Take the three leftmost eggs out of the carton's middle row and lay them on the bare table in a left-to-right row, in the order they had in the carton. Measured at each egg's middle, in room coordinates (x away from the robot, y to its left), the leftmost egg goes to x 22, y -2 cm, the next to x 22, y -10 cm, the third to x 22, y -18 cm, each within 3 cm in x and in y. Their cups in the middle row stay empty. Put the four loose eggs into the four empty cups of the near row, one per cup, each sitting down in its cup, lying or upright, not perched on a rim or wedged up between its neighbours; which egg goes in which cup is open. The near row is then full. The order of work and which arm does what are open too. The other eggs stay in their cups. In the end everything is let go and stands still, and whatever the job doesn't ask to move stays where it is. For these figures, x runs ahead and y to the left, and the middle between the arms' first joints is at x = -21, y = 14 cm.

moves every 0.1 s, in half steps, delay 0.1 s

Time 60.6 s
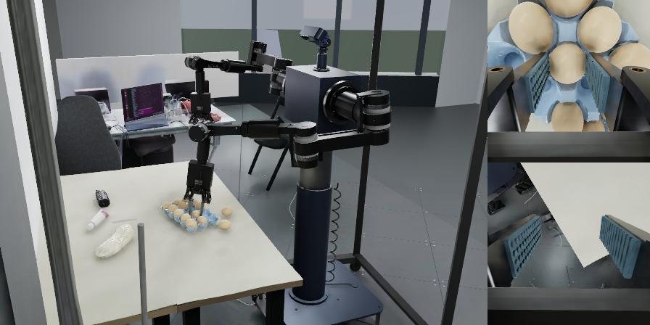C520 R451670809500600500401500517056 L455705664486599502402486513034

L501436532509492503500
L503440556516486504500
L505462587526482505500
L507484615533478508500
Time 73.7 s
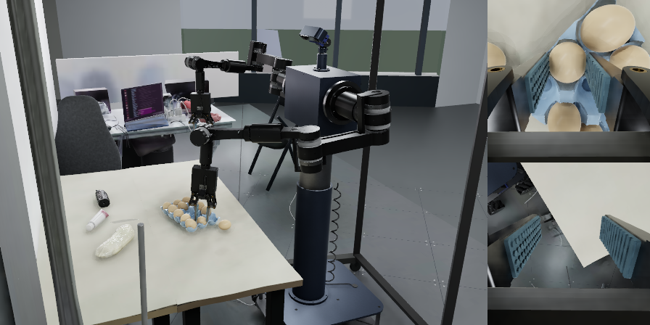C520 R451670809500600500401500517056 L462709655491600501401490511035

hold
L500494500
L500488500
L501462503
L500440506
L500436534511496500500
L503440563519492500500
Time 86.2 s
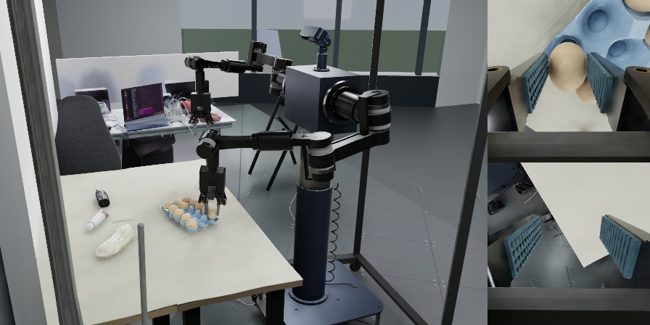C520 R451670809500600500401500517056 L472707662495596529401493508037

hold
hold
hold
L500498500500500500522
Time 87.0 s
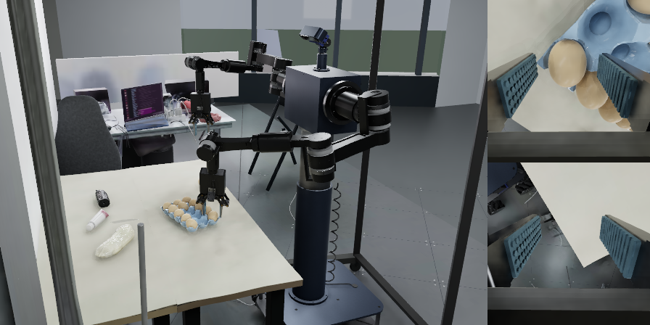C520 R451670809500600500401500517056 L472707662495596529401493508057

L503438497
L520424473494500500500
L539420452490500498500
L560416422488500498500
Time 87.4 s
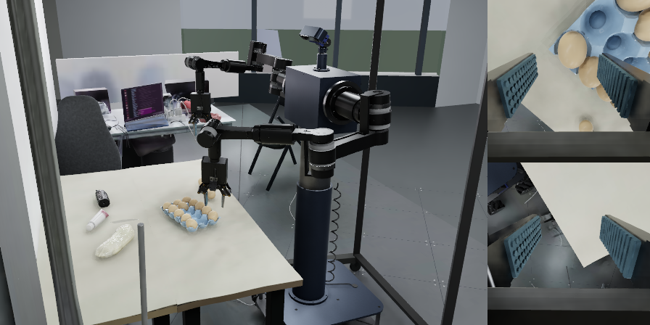C520 R451670809500600500401500517056 L477692658496597525401494509057

L575418399485500499500
L582418391484500498500
L584420392484500498500
L584444392484500498500
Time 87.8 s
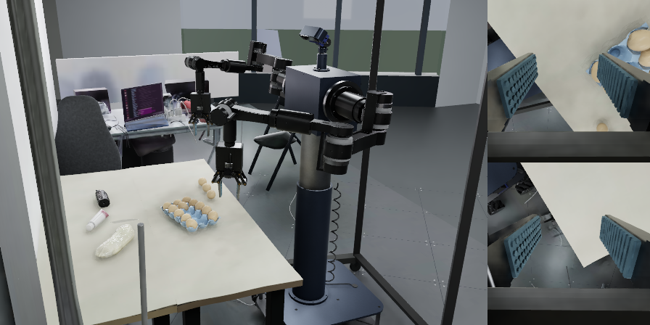C520 R451670809500600500401500517056 L494675636498599514401497511057

L584466392484500498500
L576484402484498498500
L568494412485498499500
L543498445492500499500
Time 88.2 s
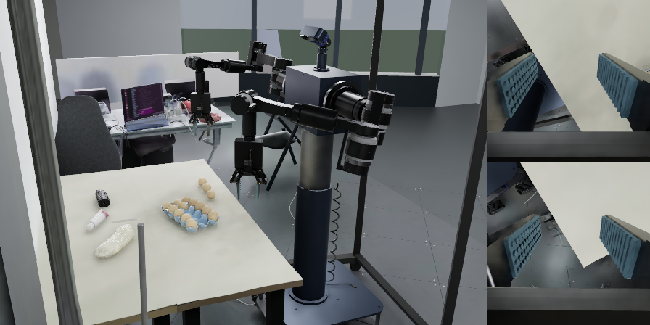C520 R451670809500600500401500517056 L510671616499600502401499510057

L521500471
L508500490
L501498496
hold
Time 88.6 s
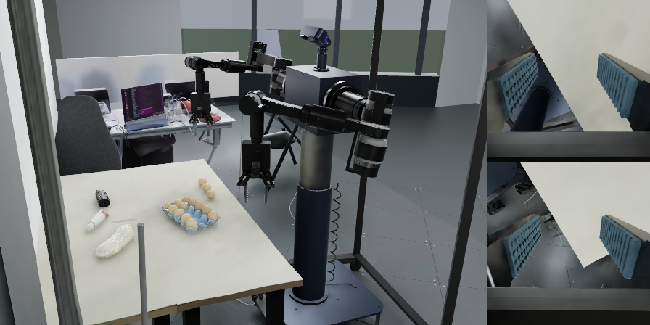C520 R451670809500600500401500517056 L513671612500600501401500511057

hold
hold
hold
hold
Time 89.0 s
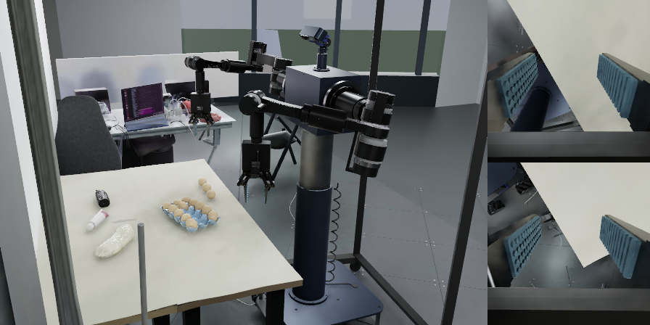C520 R451670809500600500401500517056 L513670612500600501401500511057

hold
hold
hold
hold
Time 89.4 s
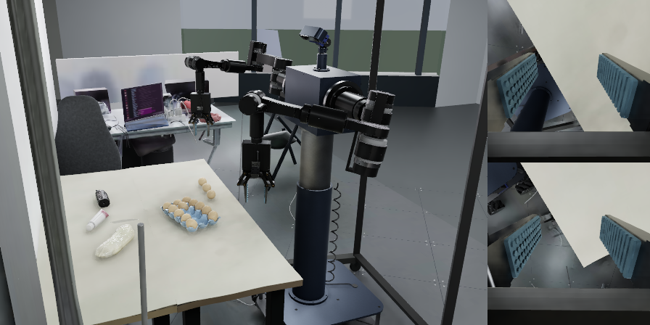C520 R451670809500600500401500517056 L513670612500600501401500511057

hold
hold
hold
hold
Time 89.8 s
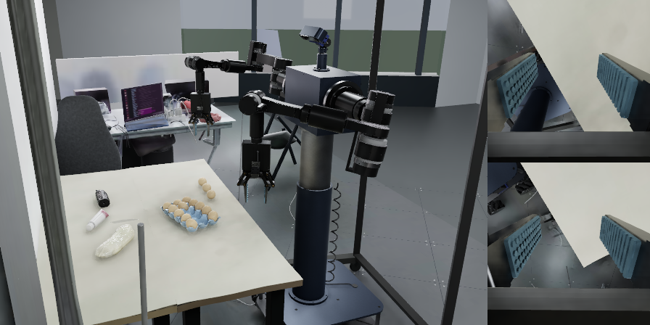C520 R451670809500600500401500517056 L513670612500600501401500511057

done
